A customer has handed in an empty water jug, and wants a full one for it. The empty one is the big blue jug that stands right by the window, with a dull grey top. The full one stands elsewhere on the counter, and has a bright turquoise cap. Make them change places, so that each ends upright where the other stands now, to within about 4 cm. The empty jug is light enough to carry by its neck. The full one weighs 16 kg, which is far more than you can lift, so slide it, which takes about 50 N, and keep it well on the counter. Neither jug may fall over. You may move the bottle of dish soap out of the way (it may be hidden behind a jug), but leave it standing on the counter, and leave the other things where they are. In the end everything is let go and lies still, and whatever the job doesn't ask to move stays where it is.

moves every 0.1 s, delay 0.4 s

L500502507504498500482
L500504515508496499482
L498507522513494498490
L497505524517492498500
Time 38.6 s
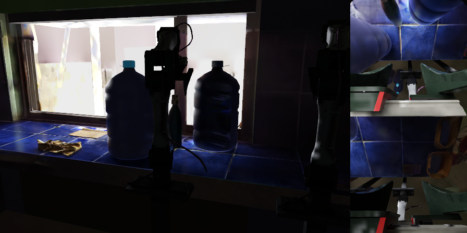C512 R639539502515587547596499471087 L500541549517588545595497470087

L497503524520490498500
L496503525520489498500
L494505525519488498500
L494506525518488498500
L495507525519489498500
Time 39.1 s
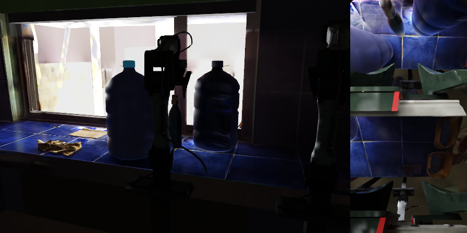C512 R639539502515587547596499471087 L501545560516579559597499475070

L496506525518489498500
L496502513512492499500
L496501511510493499500
L497497513512493499500
L498498513512494499500
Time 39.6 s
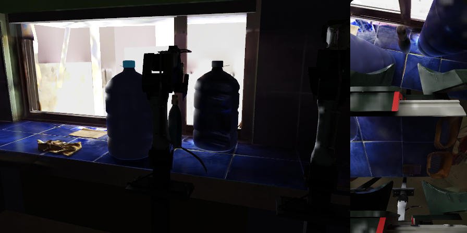C512 R639539502515587547596499471087 L500550575509557581599501489070

L497499509510494499500
L497499507508495499500
L498499506506496499500
L499499506506496499500
L499500506505497500500
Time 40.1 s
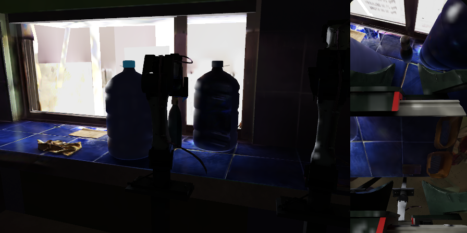C512 R639539502515587547596499471087 L499552583503544590600500497070

L499503506505497500500
L499504507504497500500
L500505504
L500504502
hold
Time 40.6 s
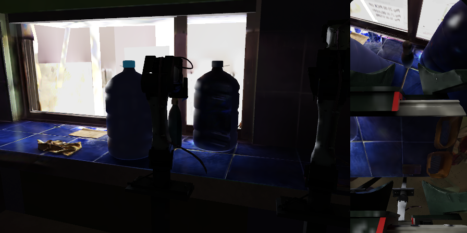C512 R639539502515587547596499471087 L498552586499535594600498502070

hold
hold
L501503513
L501506524
L500509534
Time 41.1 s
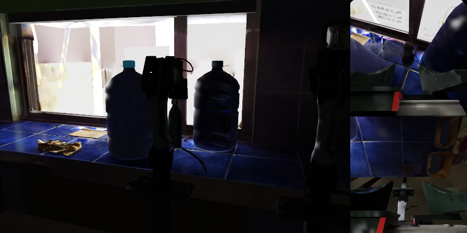C512 R639539502515587547596499471087 L498553587497533594600498504070

L499499539
L500486530505501500500
L497484525505501500500
L497484524505501500500
L497485520504501500500
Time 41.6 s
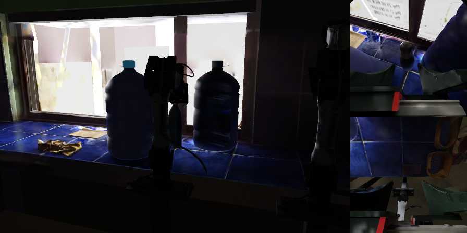C512 R639539502515587547596499471087 L499560594497537593600499504070

L498486513503501500460
L498484508504501500460
L498482507504501500460
L498483506504501500463
L498483506504501500464
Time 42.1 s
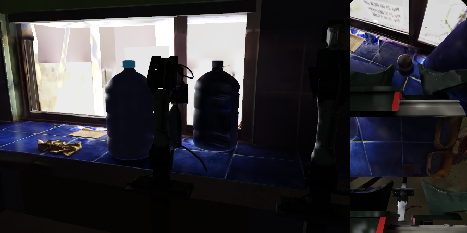C512 R639539502515587547596499471087 L499561602496536593600499505061

L498484506504501500464
L498476505504501500490
L498469503504500501490
L499461503505500501490
L499454503507500500490
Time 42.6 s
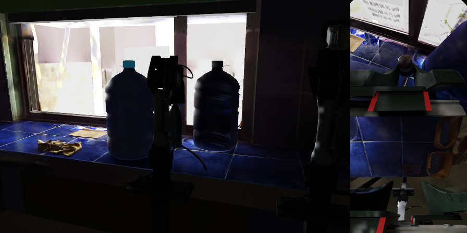C512 R639539502515587547596499471087 L499561603497536593600498504037

L499456504509499500490
L500459505510499499490
L500466503509499499490
L499470502508499500490
L500471502508499500490
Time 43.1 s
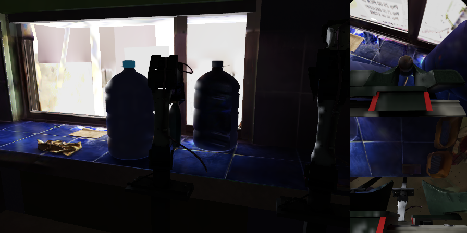C512 R639539502515587547596499471087 L499559603498541591600499503036

L499470502508499500490
L500472502507499499490
L499476500506499500490
L499483499505499500490
L499489497503500500490
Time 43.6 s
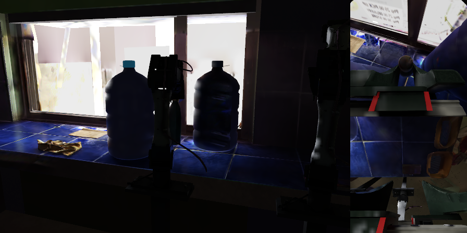C512 R639539502515587547596499471087 L499556604498539592600499503036

L500491497
L500492496
L501493497
L500496498
hold
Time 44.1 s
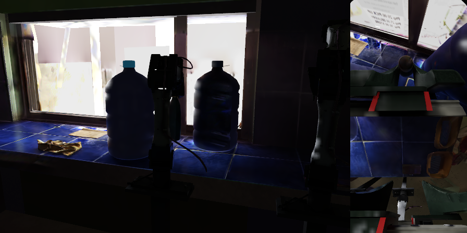C512 R639539502515587547596499471087 L499552605497535594600499504036

L501503500
L501503500
L505503489499503500490
L510503479499505500490
L514503466499508500490
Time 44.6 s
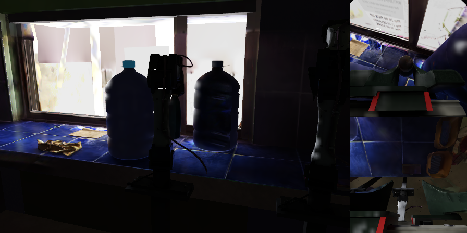C512 R639539502515587547596499471087 L498549604497533594600499504036

L518508459498511500490
L520515464497511500490
L524520465495512500490
L526523465494513501490
L528523462494514501490
L521521473495510500490
L524519475496511500490
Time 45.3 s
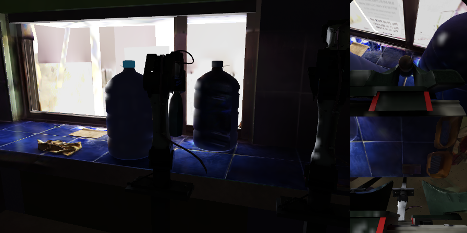C512 R639539502515587547596499471087 L502543592504528596600498496036

L528521474495512501490
L533524469494513501490
L526524478494511501490
L528523481495511501490
L533523481495511502490
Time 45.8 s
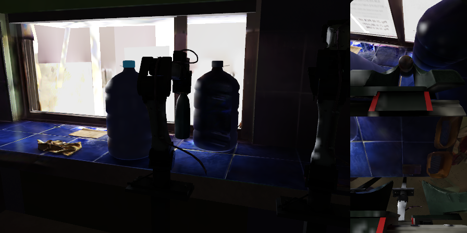C512 R639539502515587547596499471087 L510543579517528594598498482036

L539525477494513502490
L528524483494509502490
L527524486494509502490
L532525487494510502490
L540525484494512502490
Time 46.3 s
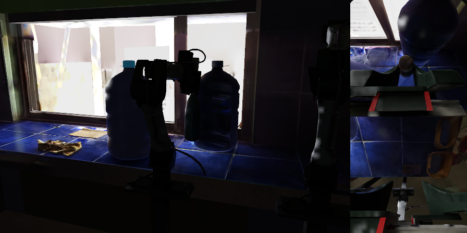C512 R639539502515587547596499471087 L523542569532528591594499467036

L530525489494509502490
L531526492494508503490
L536525493494509503490
L544526492494511503490
L535524497495508503490
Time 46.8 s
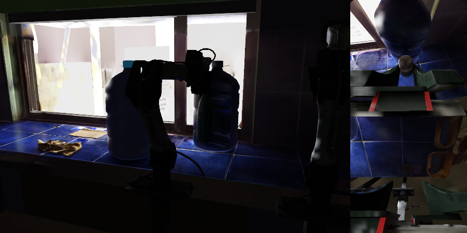C512 R639539502515587547596499471087 L536542562546528584588499453036

L536519500496507502490
L540514503497507502490
L548513503497509502490
L537511504497507501490
L536511507497506501490
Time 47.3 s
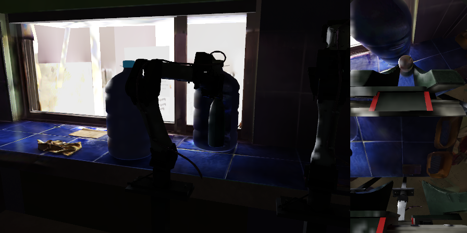C512 R639539502515587547596499471087 L548545557556530577581499442036

L540511511497505501490
L550511513498507501490
L538513509497505501490
L536514512497504502490
L539513516497504502490
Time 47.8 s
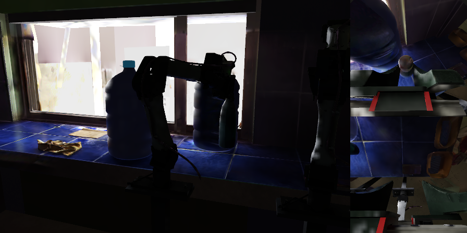C512 R639539502515587547596499471087 L562546557563531571575499434036

L547513520498504501490
L536516513497504502490
L535517515497503502490
L537516519497503502490
L544515523498504501490
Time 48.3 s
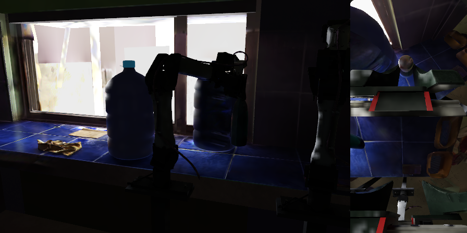C512 R639539502515587547596499471087 L576545562567531568572499430036

L534518515497503502490
L532521517497503503490
L534521521497503503490
L539520528498503502490
L537523528497503502490
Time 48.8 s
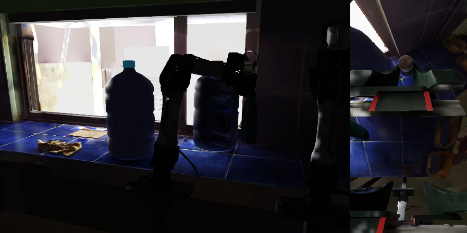C512 R639539502515587547596499471087 L589545570568530566570499429036

L532525526497503502490
L527525522497502502490
L519523514497502502490
L514525511497502502490
L512527510498502502490
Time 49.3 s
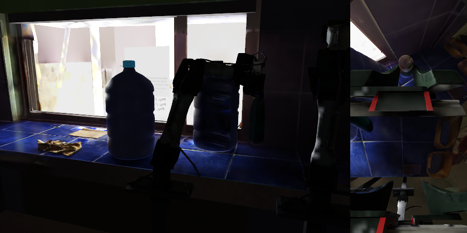C512 R639539502515587547596499471087 L601547579569531565569499427036

L512529510498502502490
L511531511498501502490
L509530509497501502490
L508528508498501502490
L507527507
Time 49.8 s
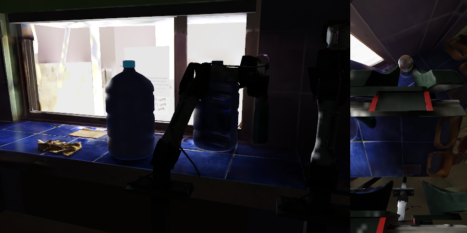C512 R639539502515587547596499471087 L606549583570531564568499427036

L506528506
L505531505497501503490
L504534504496501504490
L503535504495501504490
L503535504495501504490
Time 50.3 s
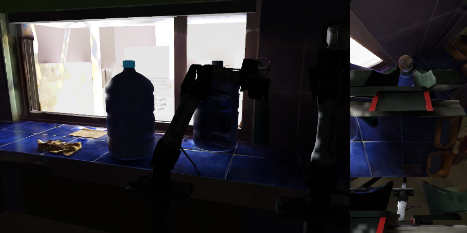C512 R639539502515587547596499471087 L608552584570530565568499427036

L503535504495501504490
L503535504495501504490
L502533503496501504490
L501524501497501503490
L500513500
L500502500
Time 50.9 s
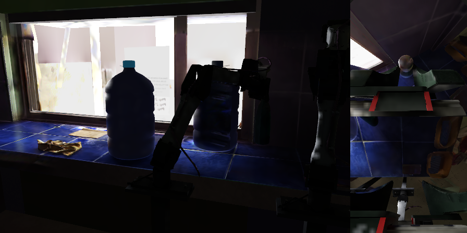C512 R639539502515587547596499471087 L609552585571529564568499426036

L500497499
L499497500
L499497500
L499498500
L499497499
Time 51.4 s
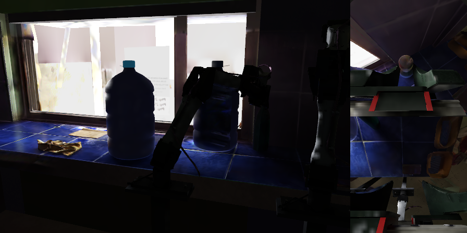C512 R639539502515587547596499471087 L609560585570534562567498426036

L499500499
L499503499
L499503499
L499504499
L498504499
L498504498
L498504498
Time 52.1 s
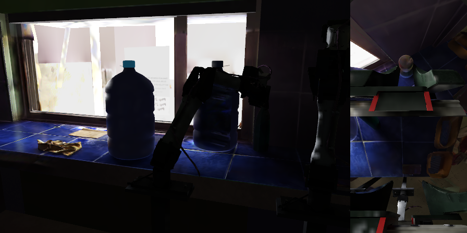C512 R639539502515587547596499471087 L609561586571533563567498426036

L498504498
L498504498
L498504498
L498504498
L498504498
L498504498
L498504498
L498504498
L499504499
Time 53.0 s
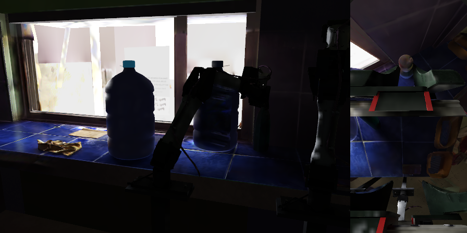C512 R639539502515587547596499471087 L610561586571532563567498426036

L499503499
L499503499
L499503499
L499503499
L499503500
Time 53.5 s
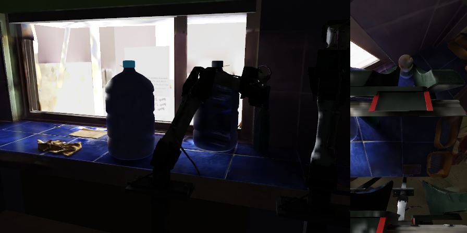C512 R639539502515587547596499471087 L609561586571532563567498426036

L500503500
L500503500
L500503500
L500503500
L500502500
L500503500
L500502500
L500502500
L500502500499499501531
L500502500499499500531
L501502500500500500525
L503499501
L503499501
L502501501
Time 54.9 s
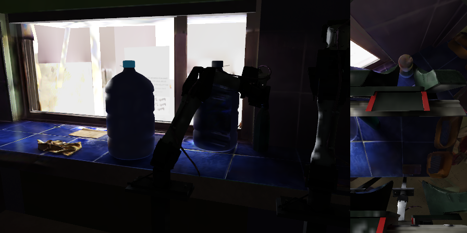C512 R639539502515587547596499471087 L609562585570533563567498426051

L502501501
L492496492
L483491484
L469476474501499499500
L462457470503498496500
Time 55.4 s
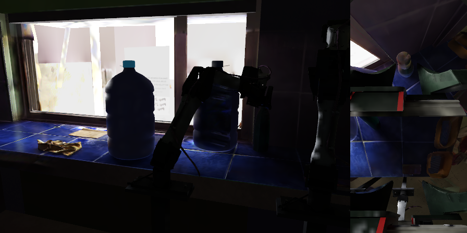C512 R639539502515587547596499471087 L609561585571533563567499426065

L460442473506496493500
L461437478507494492500
L463441485507492492500
L464446490507491493500
L460453497506489494522
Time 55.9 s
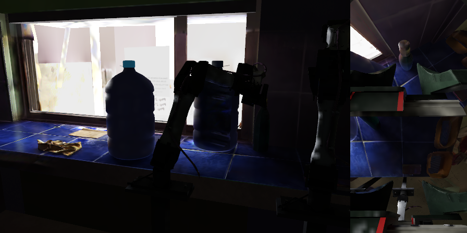C512 R639539502515587547596499471087 L599555577570533563567499426065

L454457501505488494522
L452469507504487495512
L454478510503488497500
L458486512501488498500
L472496510500491499500
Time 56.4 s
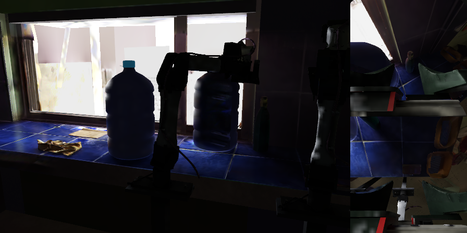C512 R639539502515587547596499471087 L585527570568514572573500431080

L471499511499491500500
L466500513500491500500
L458497515500489499500
L468497511500492499500
L470497514501493499500
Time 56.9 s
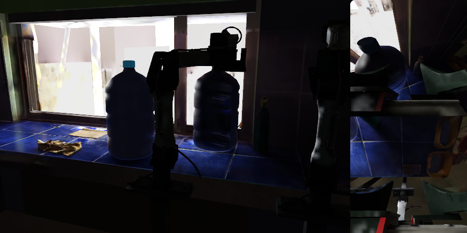C512 R639539502515587547596499471087 L569515573558505581581499442086

L471500518500494500500
L471502521500494500500
L476501517500496500500
L486501516
L493502515
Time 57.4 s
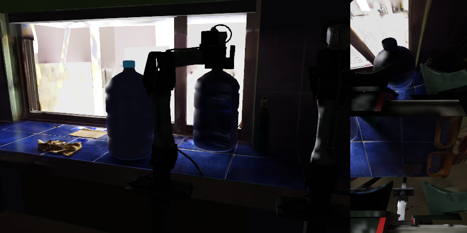C512 R639539502515587547596499471087 L555512579548502588588499452086

L498502515500503500500
L501502516500503500500
L502503516499503500500
L503503515499503500500
L502501515500503500500
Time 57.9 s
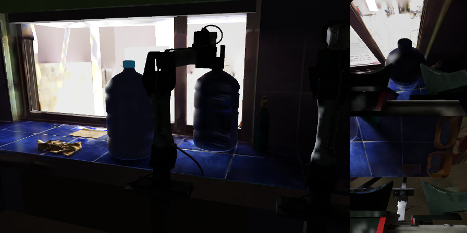C512 R639539502515587547596499471087 L545511585542502591591499458086

L502500515
L503500514
L504501511
L504501509
L504501508
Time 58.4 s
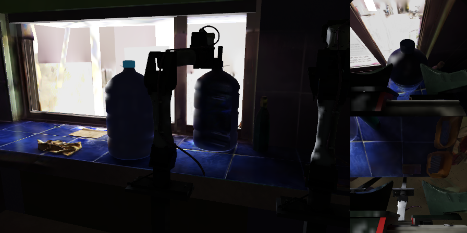C512 R639539502515587547596499471087 L543512589543502590590498457086

L503501508
L503501508
L502502506
L502501504
hold
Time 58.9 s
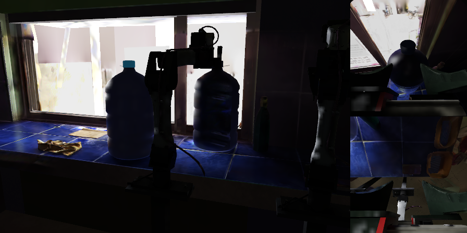C512 R639539502515587547596499471087 L544512590544501590590498456086

hold
hold
hold
hold
L505503509
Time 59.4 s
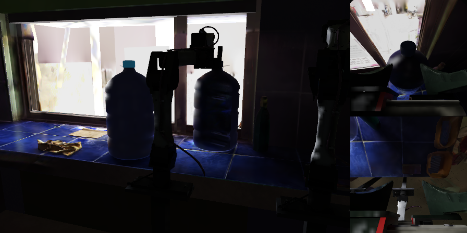C512 R639539502515587547596499471087 L544512592545502589589498455086

L511504517
L515507526
L517507529
L518504530
L517500529
L512500518
L509502513
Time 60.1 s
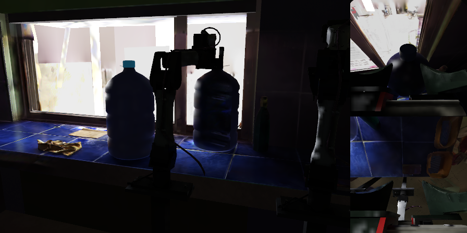C512 R639539502515587547596499471087 L548513598545502589589498455086

L509501512
L507501508499501500460
L505505504498501501460
L503505500498501501460
L501505500498499500460
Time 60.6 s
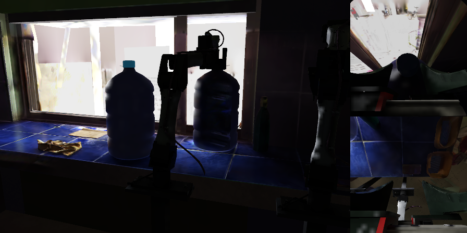C512 R639539502515587547596499471087 L553513609545501589589498455086

L500505500499499500460
L500505501499499500460
L500497500
L500488499
L500478498
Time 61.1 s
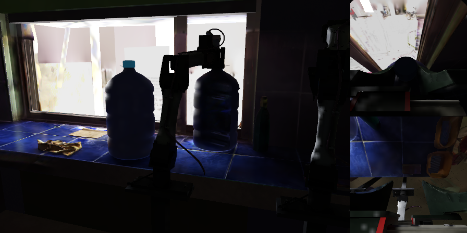C512 R639539502515587547596499471087 L554512610547501589589499453057

L499470497
L499470497503499498490
L498470496505499497490
L497470494507499497490
L497470493507499496490
